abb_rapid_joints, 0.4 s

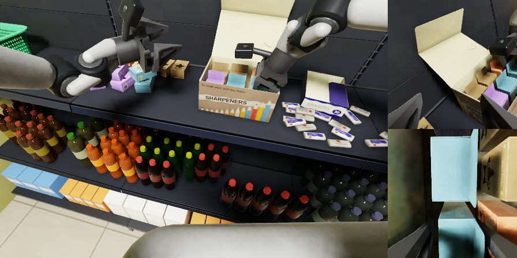R joints -84 49 -74 -98 42 45 -48, 514 -123 64, 11 31 -94, 95 -30 1, 45. L joints -92 53 -109 -86 77 -50 -22, 542 107 200, 53 -85 0, -79 -49 -36, 63. Torso joints 702. Base. Camera 67 58 387, 69 -1 -73, -1 -100 0
T_ROB_R: MoveAbsJ [-83.9,49.3,-74.2,-98.4,42.3,45.4,-48.5], vmax, fine, tool0;
T_ROB_R: g_MoveTo 44.5;
T_ROB_L: MoveAbsJ [-92.4,53.2,-108.7,-86.5,76.8,-50.1,-22.3], vmax, fine, tool0;
T_ROB_L: g_MoveTo 63.2;
Set_torso [701.8];
Set_base [0.0,0.0,0.0];

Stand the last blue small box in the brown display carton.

T_ROB_R: MoveAbsJ [-89.4,50.0,-72.2,-98.3,42.3,47.8,-54.8], vmax, fine, tool0;
T_ROB_R: g_MoveTo 45.0;
T_ROB_L: g_MoveTo 63.5;
